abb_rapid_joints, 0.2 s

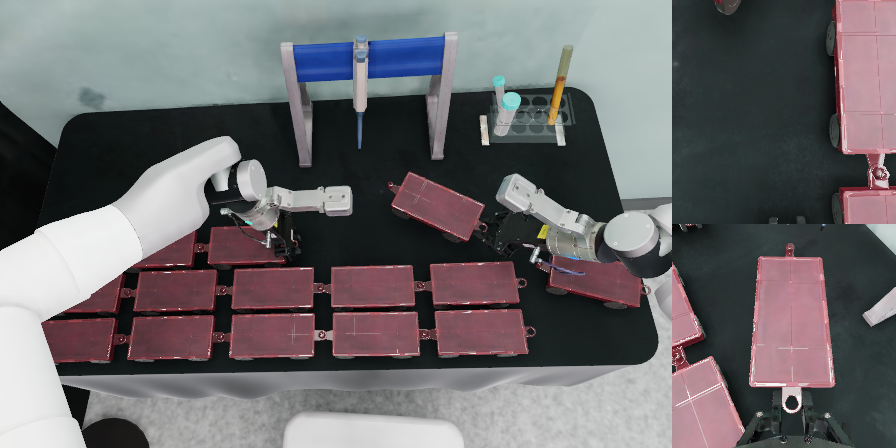R joints 39 61 -56 -90 37 18 37, 480 -191 91, 38 62 -69, 89 -44 9, 18. L joints -86 37 113 -76 -37 29 -49, 464 158 38, 1 -23 -97, -100 -6 0, 18. Camera 142 2 886, 39 8 -92, 5 -100 -7
T_ROB_R: MoveAbsJ [39.1,61.4,-56.3,-89.9,36.9,18.2,36.7], vmax, fine, tool0;
T_ROB_R: g_MoveTo 17.9;
T_ROB_L: MoveAbsJ [-86.1,36.6,112.7,-75.8,-36.9,29.3,-49.1], vmax, fine, tool0;
T_ROB_L: g_MoveTo 17.9;

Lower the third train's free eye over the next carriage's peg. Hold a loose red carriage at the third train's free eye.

T_ROB_R: MoveAbsJ [42.9,57.0,-58.0,-86.5,33.8,17.6,42.0], vmax, fine, tool0;
T_ROB_R: g_MoveTo 0.0;
T_ROB_L: g_MoveTo 0.0;
